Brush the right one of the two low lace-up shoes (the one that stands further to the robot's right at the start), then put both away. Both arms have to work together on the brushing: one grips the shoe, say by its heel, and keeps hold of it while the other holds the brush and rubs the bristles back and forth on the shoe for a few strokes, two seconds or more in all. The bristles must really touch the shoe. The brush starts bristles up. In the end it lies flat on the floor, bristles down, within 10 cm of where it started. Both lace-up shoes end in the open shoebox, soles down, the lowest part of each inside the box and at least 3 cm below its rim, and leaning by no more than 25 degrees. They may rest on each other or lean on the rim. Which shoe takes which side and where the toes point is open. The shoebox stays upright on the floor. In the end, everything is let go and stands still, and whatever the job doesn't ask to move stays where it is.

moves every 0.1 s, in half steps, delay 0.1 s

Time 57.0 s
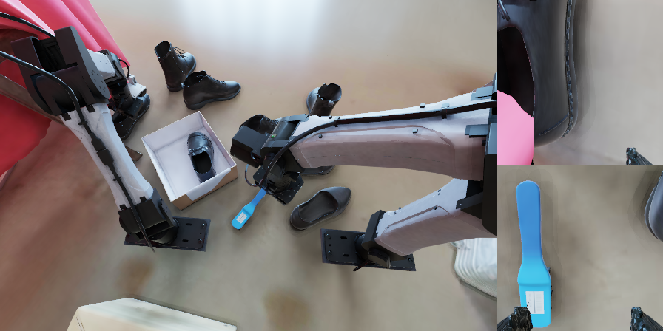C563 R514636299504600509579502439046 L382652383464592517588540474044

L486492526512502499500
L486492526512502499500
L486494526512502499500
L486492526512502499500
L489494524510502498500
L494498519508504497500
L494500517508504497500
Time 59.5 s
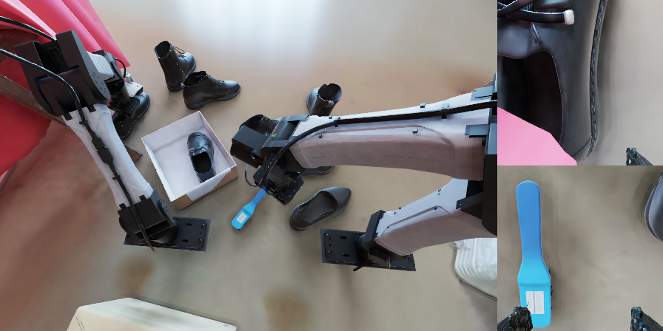C563 R514636299504600509579502439046 L377655387462590520588542477044

L472550523506504496500
L476548520505504498500
L479548517505504498500
L481542518505504498500
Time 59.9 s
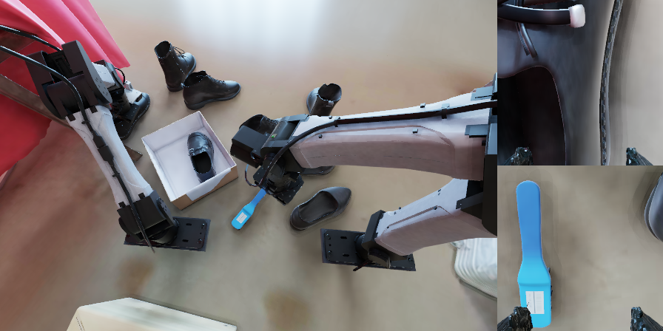C563 R514636299504600509579502439046 L372663388462591519588541477044

L482536516505504498500
L485526518505502498500
L488520517506502496500
L493510516506502496500
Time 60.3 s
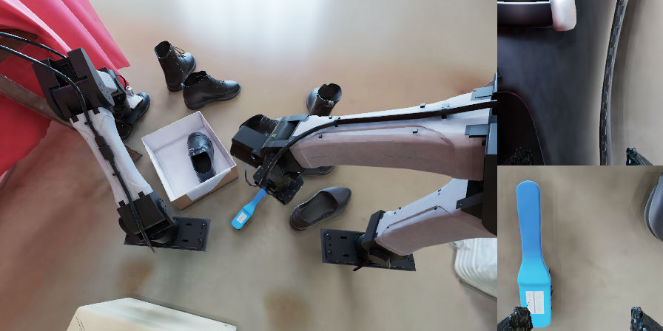C563 R514636299504600509579502439046 L370670388462591518588541477044

L496506514506504496500
L499504513506504496500
L500504511506504496500
L501502513506504496500
L501504512506504496500
L501504512506504496500
L501504512506504496500
L501504512506504496500
L501504512506504496500
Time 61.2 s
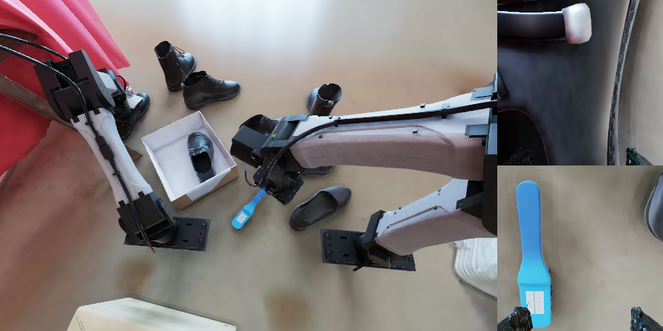C563 R514636299504600509579502439046 L369670389462591518588542477044

L502504510504502495500
L503506508504502495500
L503506508504502495500
L504504506504502495500
L504504506504502495500
L504504506504502495500
L504504506504502495500
L504504506504502495500
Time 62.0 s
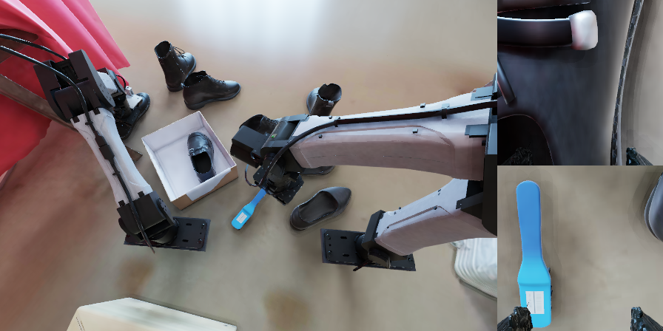C563 R514636299504600509579502439046 L368670389462590519588542477044

L502504505
L503504503
L504504502
L504504502
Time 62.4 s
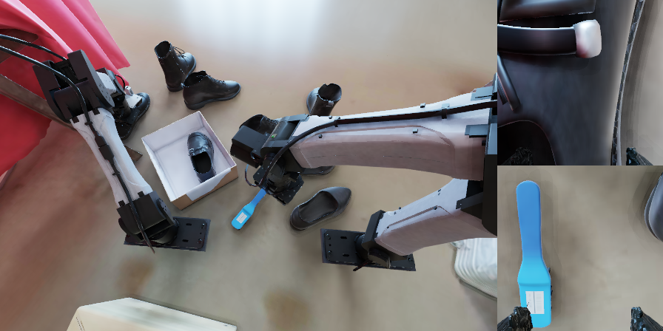C563 R514636299504600509579502439046 L369670390463591521588541477044

L502504501
L502504501
L502504501
L502504501500502500460
L502504501500502500460
L500504500500500500478
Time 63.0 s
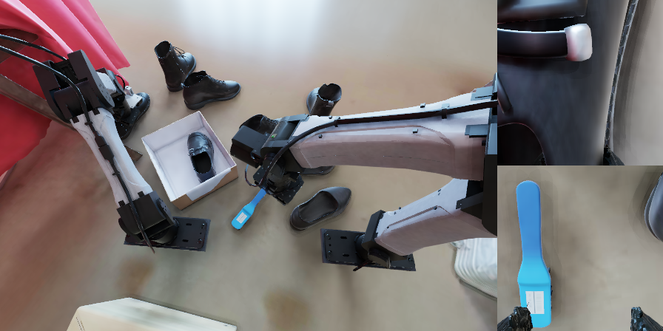C563 R514636299504600509579502439046 L369670390464591521589540476014

L495498502501498503495
L494494504
L494494504
L494494504
L494494504
L494494504
L494494504
L494494504
L495470506505496504497
L495444511506496505497
L499408513507494508497
L503372512509492509497
L517336516514488513497
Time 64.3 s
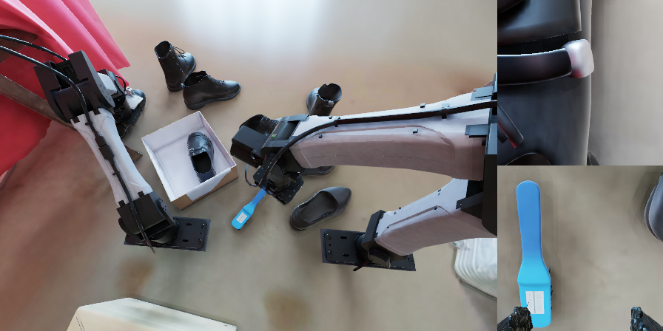C563 R514636299504600509579502439046 L370671389465592520589539476005

L525306522519484515497
L554308522522484514497
L577326515519484511497
L595358495512480503497
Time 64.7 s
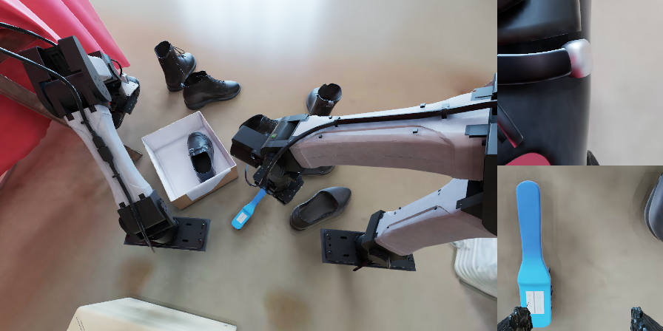C563 R514636299504600509579502439046 L374653391461589523588543482005

L599382475505478498497
L594396457501474494497
L587398443500472491497
L583396434502470490497
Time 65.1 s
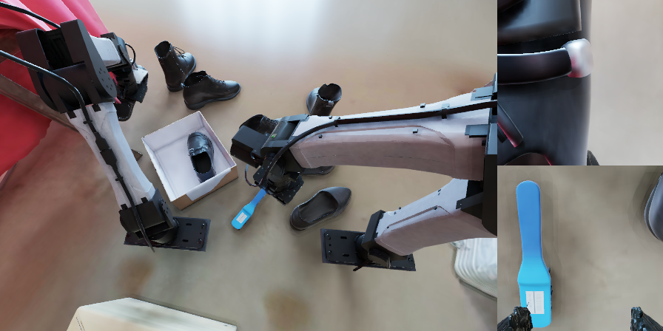C563 R514636299504600509579502439046 L390642390463591521591540486005

L581394429502468490497
L581398418500470489497
L583404415499470487497
L584414402497470483497
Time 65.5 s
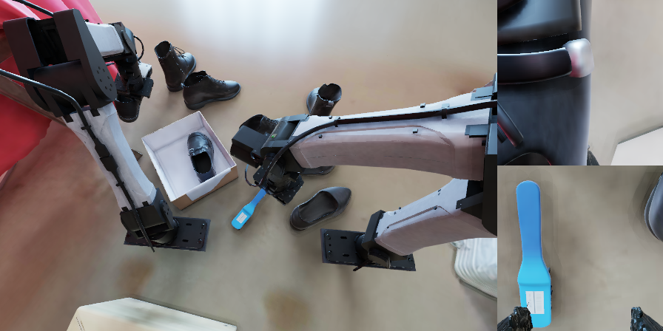C563 R514636299504600509579502439046 L401634383467593516594534495005

L586420392494470480497
L587426381490470478497
L589430376488470477497
L592434370485468476497
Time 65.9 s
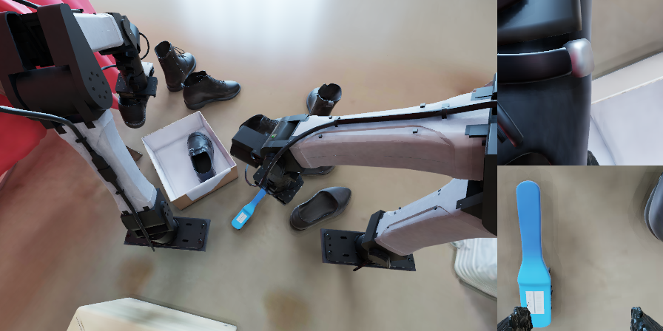C563 R514636299504600509579502439046 L412626371473596509596526506005

L594440365483468475497
L594446360479466473497
L597452355475466469497
L597458355471466467497
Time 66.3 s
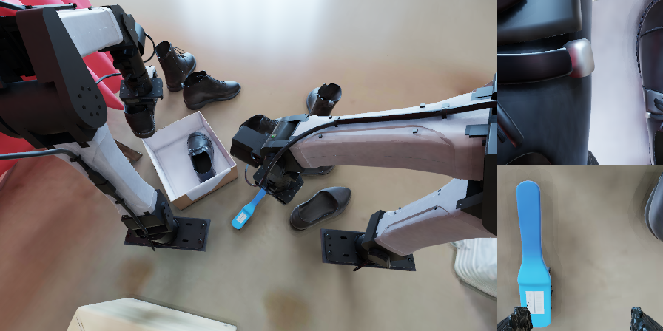C563 R514636299504600509579502439046 L426619356486599501597514519005

L596462357469466466497
L588468369472468470497
L579472380473472472497
L562486407480478480497
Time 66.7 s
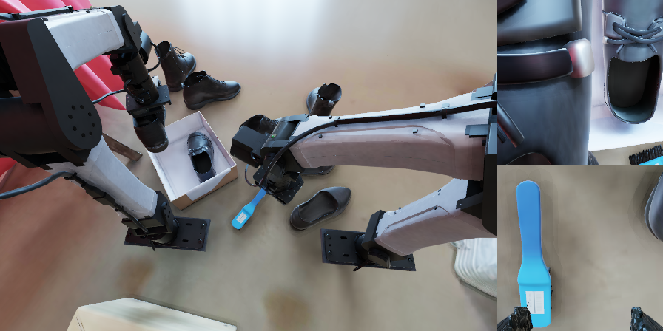C563 R514636299504600509579502439046 L437617342501600491595502532005

L550500428485482484497
L536518446490488489497
L525530463495490491497
L518532466495494496497
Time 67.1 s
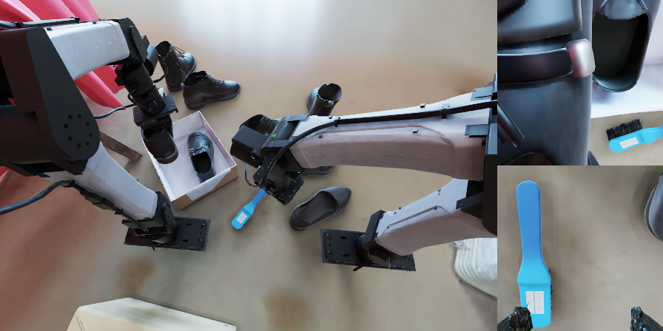C563 R514636299504600509579502439046 L443621335509598485592498539004

L515530463493496497497
L512516464490498498497
L513504466490498498497
L511496470493498497497
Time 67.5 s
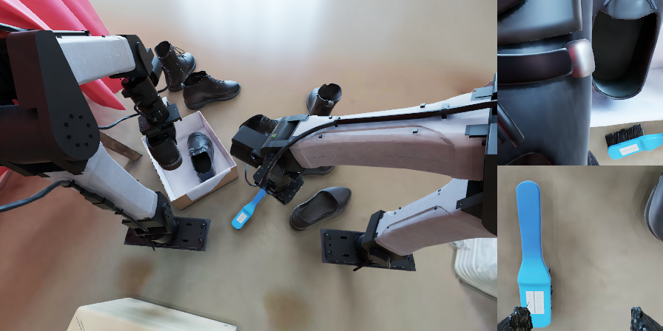C563 R514636299504600509579502439046 L444626333510598485592497540004

L512494468493498497497
L513494466490498498497
L512494464490498498497
L512494464490498498497
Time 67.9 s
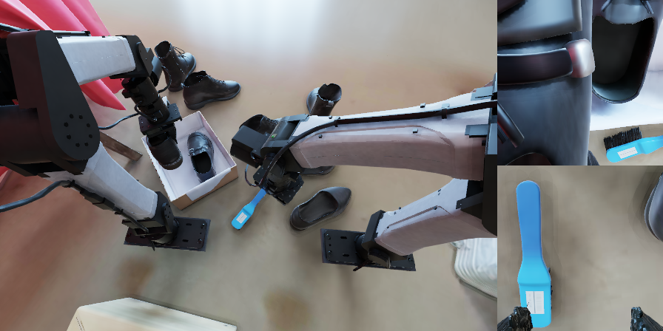C563 R514636299504600509579502439046 L444626334510598486592497540004

L512494464490498498497
L512494464490498498497
L512492464490498498497
L512492464490498498497
L512492464488498497497
L512492464490498498497
L512492464490500498497
L512492464490500498497
L512492464490498498497
L512492464490500498497
L512492464490500498497
L512492464490500498497
L512492464490500498497
L512492464490500498497
L510492467490498498497
L506488472492498499497
